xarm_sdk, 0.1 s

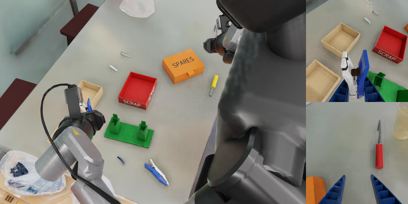R 196 -498 57, 41 -58 -70, -85 -52 -7, 42. L 458 25 145, 31 -72 -62, -84 -51 17, 19. Camera 85 414 937, 22 -53 -82, -92 -38 0
right.set_servo_cartesian([195.9, -498.4, 56.7, -174.0, -45.1, -62.9])
right.set_gripper_position(357)
left.set_servo_cartesian([458.0, 25.1, 145.0, 164.2, -50.1, -46.6])
left.set_gripper_position(162)

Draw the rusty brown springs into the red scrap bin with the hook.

right.set_servo_cartesian([187.4, -516.7, 51.8, -176.1, -44.5, -64.4])
right.set_gripper_position(358)
left.set_servo_cartesian([458.1, 25.0, 145.1, 164.2, -50.1, -46.6])
left.set_gripper_position(0)
